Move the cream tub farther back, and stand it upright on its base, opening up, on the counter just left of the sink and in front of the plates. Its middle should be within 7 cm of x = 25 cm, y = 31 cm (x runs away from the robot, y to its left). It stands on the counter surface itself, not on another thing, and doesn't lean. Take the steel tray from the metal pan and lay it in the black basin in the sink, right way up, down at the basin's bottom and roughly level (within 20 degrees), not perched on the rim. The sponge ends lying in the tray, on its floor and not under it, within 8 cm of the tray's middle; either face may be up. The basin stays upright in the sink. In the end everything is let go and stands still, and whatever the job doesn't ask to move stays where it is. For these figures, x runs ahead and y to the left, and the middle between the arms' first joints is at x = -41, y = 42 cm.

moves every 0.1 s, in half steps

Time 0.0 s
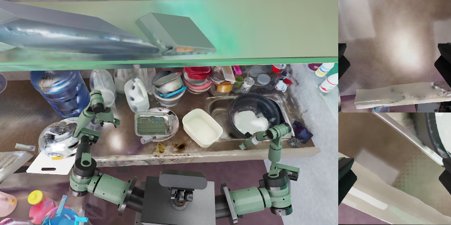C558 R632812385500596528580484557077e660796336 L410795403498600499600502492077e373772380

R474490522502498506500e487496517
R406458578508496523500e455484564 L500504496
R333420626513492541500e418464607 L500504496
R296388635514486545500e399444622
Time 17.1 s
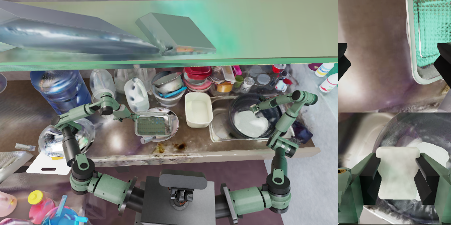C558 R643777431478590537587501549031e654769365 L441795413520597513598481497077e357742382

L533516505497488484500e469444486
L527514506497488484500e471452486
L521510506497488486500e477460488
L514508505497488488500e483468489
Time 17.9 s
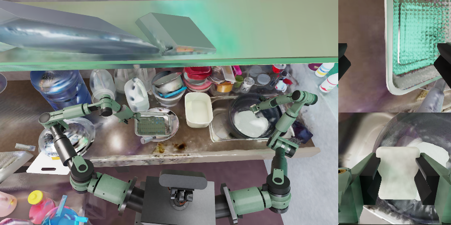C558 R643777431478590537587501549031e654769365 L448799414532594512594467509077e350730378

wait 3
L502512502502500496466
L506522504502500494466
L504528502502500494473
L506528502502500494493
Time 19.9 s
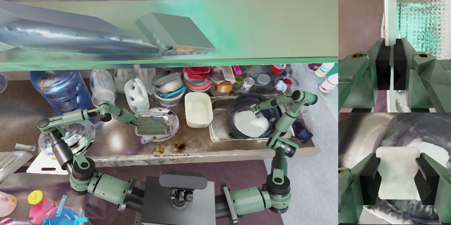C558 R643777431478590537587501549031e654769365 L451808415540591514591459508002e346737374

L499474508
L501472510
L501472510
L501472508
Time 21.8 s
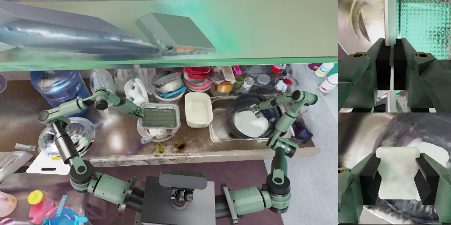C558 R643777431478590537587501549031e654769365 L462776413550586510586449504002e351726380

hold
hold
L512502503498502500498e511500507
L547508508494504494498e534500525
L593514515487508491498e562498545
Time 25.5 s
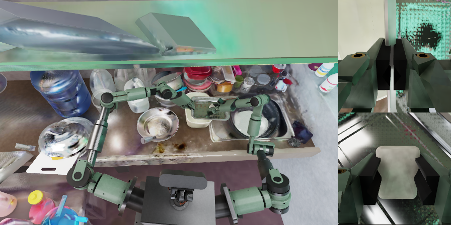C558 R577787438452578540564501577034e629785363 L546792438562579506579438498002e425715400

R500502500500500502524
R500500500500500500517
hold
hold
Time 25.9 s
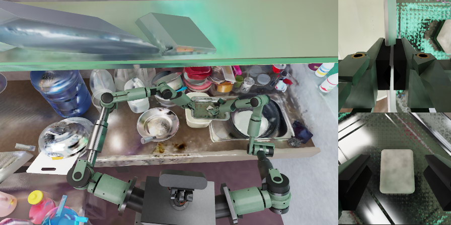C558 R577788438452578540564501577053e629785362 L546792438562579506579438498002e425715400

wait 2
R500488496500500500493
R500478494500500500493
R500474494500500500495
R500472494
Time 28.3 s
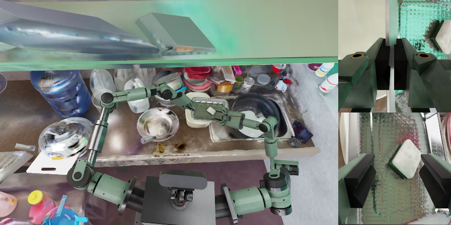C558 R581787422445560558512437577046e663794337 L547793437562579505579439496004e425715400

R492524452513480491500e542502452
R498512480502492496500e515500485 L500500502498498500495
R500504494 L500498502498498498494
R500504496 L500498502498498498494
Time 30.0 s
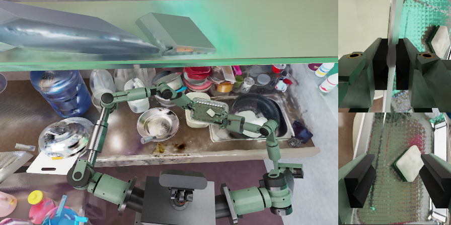C558 R581788418443560557506434575046e667794334 L546793437562578505579438497006e425716400

R501476508
R501480508
R501478510500502496500
R501476510500504494500
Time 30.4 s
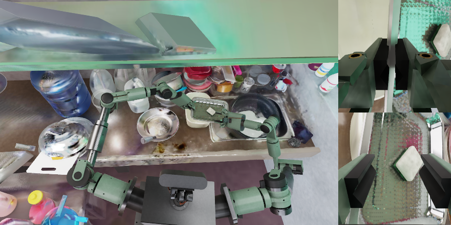C558 R581785419445562556505435576046e666790339 L546793438562578505579438498005e425716400

R501472510500506494500
R501478510500504494500
R498476502499506488500
R498476494497510484500
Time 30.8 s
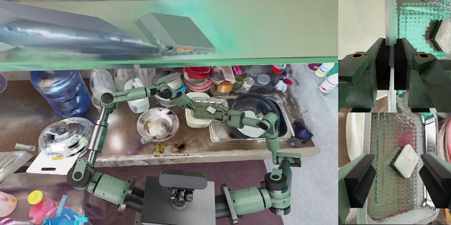C558 R582780420453567557504437577046e663785348 L546792438562578505578438498003e425716400

R496472496499510484500
R498484498499506492500
R498492500
hold
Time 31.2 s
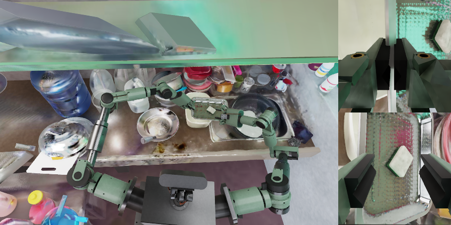C558 R580777419458569559504437577046e660780356 L546792438562578505578438498003e425716400

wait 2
R496510494498500498500
R491520489498502498500
R491522487498504498500
R491522487496504498500
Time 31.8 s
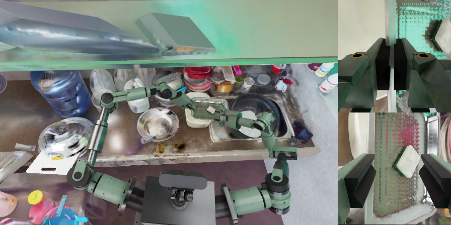C558 R580780418460570559505437578046e659781355 L546792438562578505578438498003e425716400

R491522487496504498500
R489522487496504498500
R489520489
R491516491498502498500
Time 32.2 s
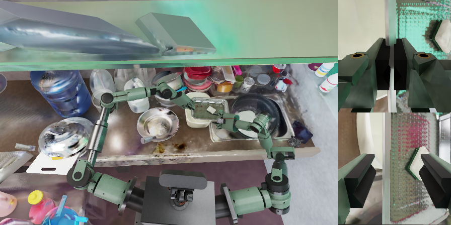C558 R577785415463573558506440580046e656783355 L546792438562578505578438498003e425716400

R493516491
R496508494
R496506502
R496510506
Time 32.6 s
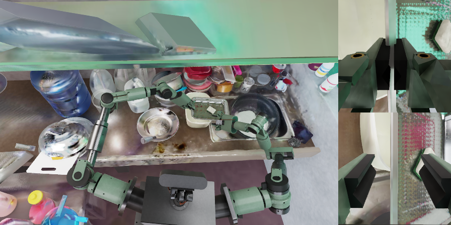C558 R576787414463573558506440580046e655784355 L546792438562578505578438498003e425716400

R497512508
R495510508
R494508506
R496508504
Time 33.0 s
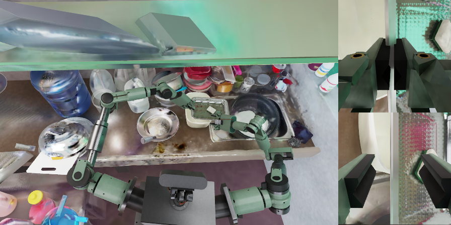C558 R575789416463573558506440580046e655785354 L546792438562578505578438498003e425716400

R496508504
R496506506
R498506504
R498506504
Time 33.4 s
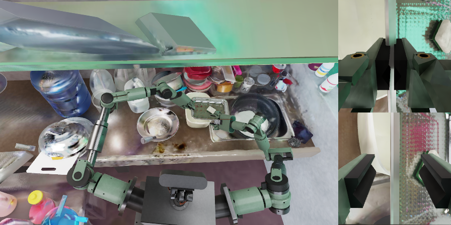C558 R575790416463573558506440580046e655786353 L546792438562578505578438498003e425716400

R498504504
R498502502
R498504502
R498504504
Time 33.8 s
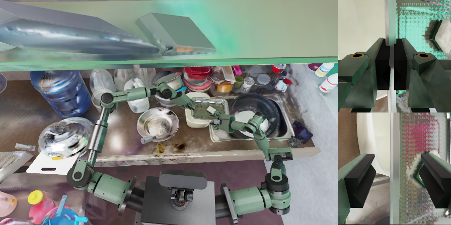C558 R574791417463573558506440580046e654786353 L546792438562578505578438498003e425716400

R498504502
R498504502
R498504504
R498504504
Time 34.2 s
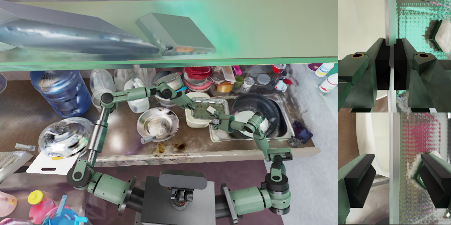C558 R574792418463573558506440580046e654787353 L546792438562578505578438498003e425716400

R498502502
R498502502
R498504502
R498504502
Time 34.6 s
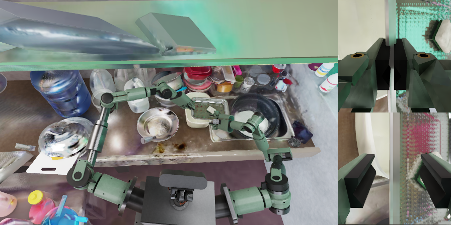C558 R574792418463573558506440580046e654787353 L546792438562578505578438498003e425716400

R498502502498500500460
R500500500498500500460
R500500500500500500467
R500500500500500500487
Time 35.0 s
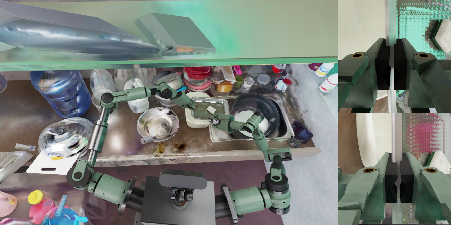C558 R574793418463574557507441581002e654787353 L546792438562578505578438497003e425716400

hold
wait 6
L500500500500500500531
L500500500500500500531
L500500500502500500526
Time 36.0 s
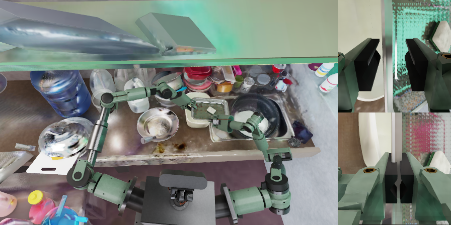C558 R574794418464574556506442581002e654787353 L547792438562578506578438498029e425715400

L500500500502500500508
hold
hold
hold
L492490499500500500511
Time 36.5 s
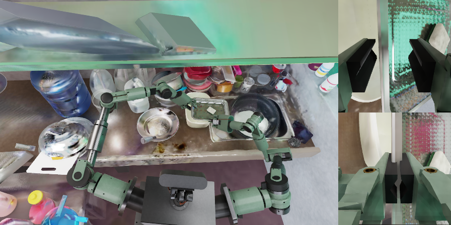C558 R574794418464574556506442581002e654787352 L546791439563578506578437498034e424715400

L486480499500500500511
L486476501500500500509
L486478499
L484476499
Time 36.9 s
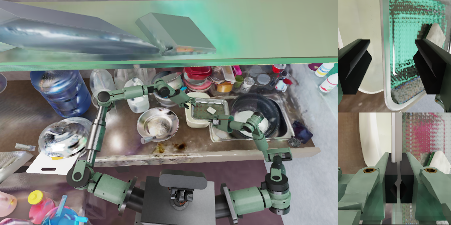C558 R574794418464574556506442581002e654787352 L543787439562578507578438498043e421712400

L484476499
L486476499
L486476499
L490486499
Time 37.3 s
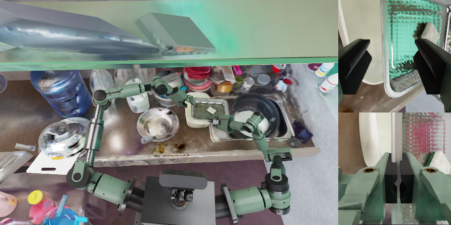C558 R574794418464574556506442581002e654787352 L540782439562578507578438498043e418709400

L496496500
hold
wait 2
R506500506e500502500
R527496516500502498498e504504494
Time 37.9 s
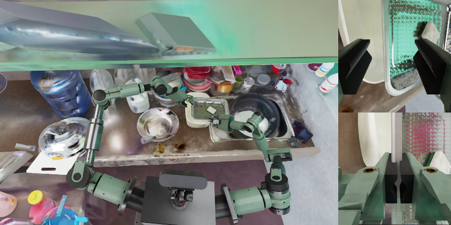C558 R575794419464574556506442581002e654788352 L540782439562578507578438498043e418709400

R555492530500504498498e507506489
R581490540500506498498e513508481
R606494544498506496498e516510477
R628498542498506496498e520510472
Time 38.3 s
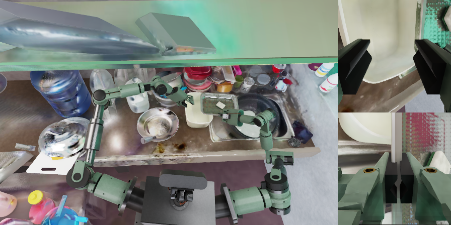C558 R594791428467575557506441581002e656789349 L540782439562578507578438498043e418709400

R645502535498506498498e524512468
R657508526496506500498e525510466
R660514513494504500498e526508468
R656520498e526506468
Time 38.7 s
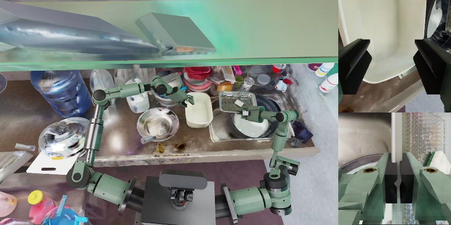C558 R627793432469577556507443582002e662791342 L540782439562578507578438498043e418709400

R645522486e525506466
R633522479496500502498e526502470
R614520475e522500474
R592516475500500504498e518502476
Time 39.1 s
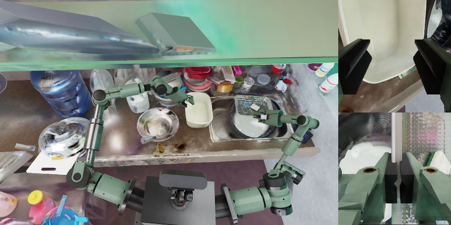C558 R655798428468578554506445583002e666792335 L540782439562578507578438498043e418709400

R567512479e513502481
R537510487e509500489
R513504493e504500496
R502500498
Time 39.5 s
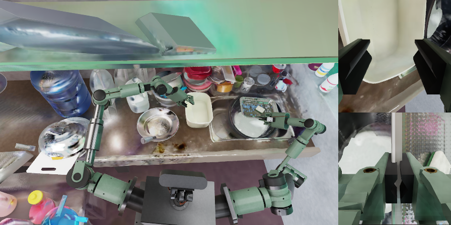C558 R662800425467577554507445583002e668792333 L540782439562578507578438498043e418709400

hold
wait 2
R503542510496498502498e497510490
R512644521488498503498e487532463
R519724511482500501498e479548441
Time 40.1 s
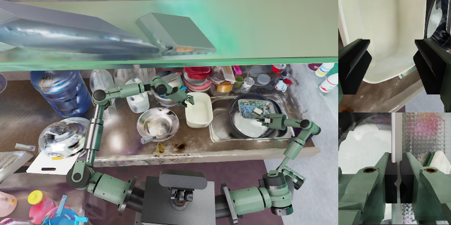C558 R664819429466579551506448585002e667795329 L540782439562578507578438498043e418709400

R513698491484502501498e482540447
R505586490492502501498e492518477
R502514498
hold
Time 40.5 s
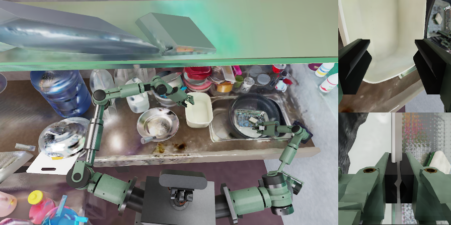C558 R665838426466582546507454588002e665800323 L540782439562578507578438498043e418709400

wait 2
R500512500
R500524500
R500528500
R498528498
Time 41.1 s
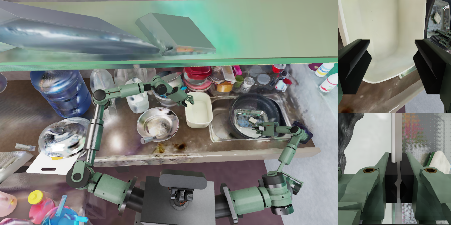C558 R665842427466582547507453588002e664800323 L540782439562578507578438498043e418709400

R498528498
R500528500
R500524500
R500512498500500500528
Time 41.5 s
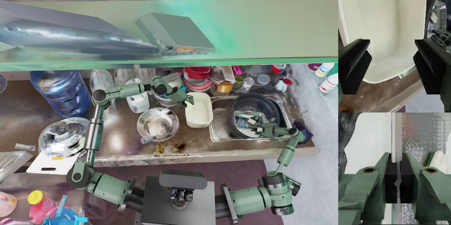C558 R665846428466582547507452588005e663802322 L540782439562578507578438498043e418709400

R500502498500500500528
R500500500500500500523
R500502500500500500506
hold
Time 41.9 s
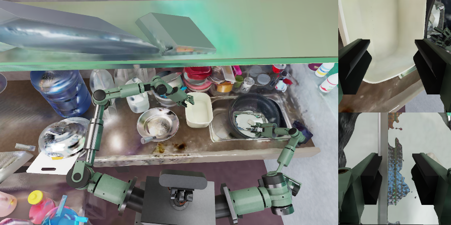C558 R665846428466581547507452588029e663802321 L540782439562578507578438498043e418709400

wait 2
R502490496
R505478492
R506474494
R506474494
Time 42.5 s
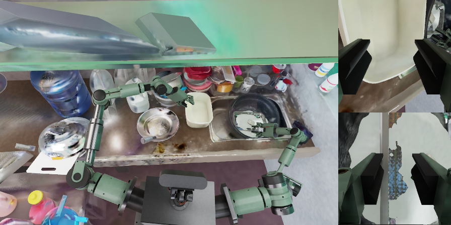C558 R665844426466582547507453588029e663801321 L540782439562578507578438498043e418709400

R507474493
R507474493
R505474492
R506474494
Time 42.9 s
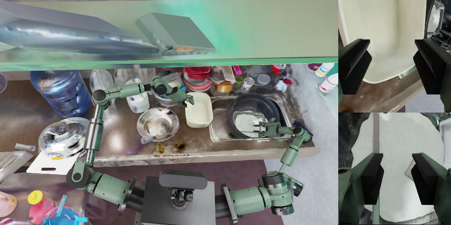C558 R667837424466581547507452588029e666800321 L540782439562578507578438498043e418709400

R504486496
hold
hold
hold
R501452508e517482515
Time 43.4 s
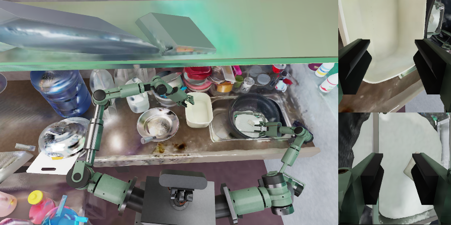C558 R667835424466582546507453588029e668798322 L540782439562578507578438498043e418709400

R499354514502500502500e555440540
R500294504e578408552
R505338490500498496500e563420539
R505432492e529462516
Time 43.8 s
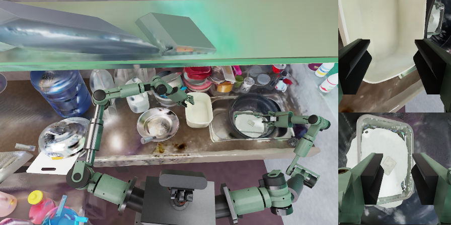C558 R668801424466581548507452587029e679784330 L540782439562578507578438498043e418709400

R502488500
hold
hold
hold
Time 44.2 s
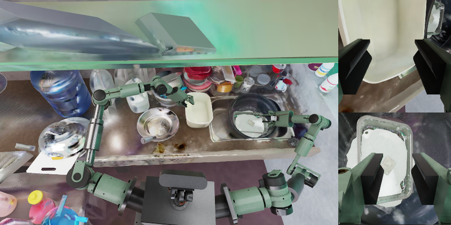C558 R668800424466581547507452587029e680783330 L540782439562578507578438498043e418709400

hold
hold
hold
hold
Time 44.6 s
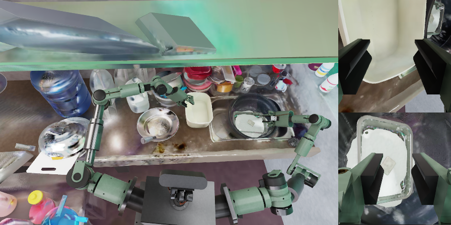C558 R668800424466581547507452587029e680783330 L540782439562578507578438498043e418709400

hold
hold
hold
hold
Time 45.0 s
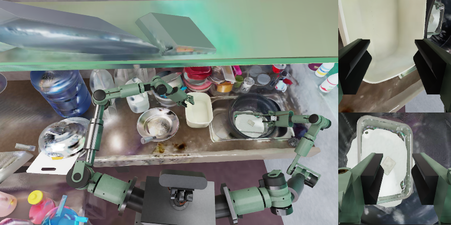C558 R668800424466581547507452587029e680783330 L540782439562578507578438498043e418709400

hold
hold
hold
hold
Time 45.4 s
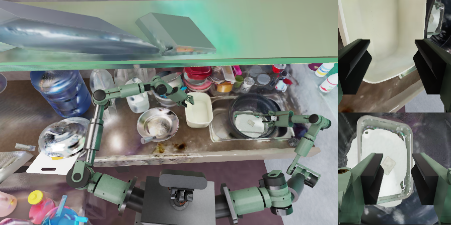C558 R668800424466581547507452587029e680783330 L540782439562578507578438498043e418709400

done
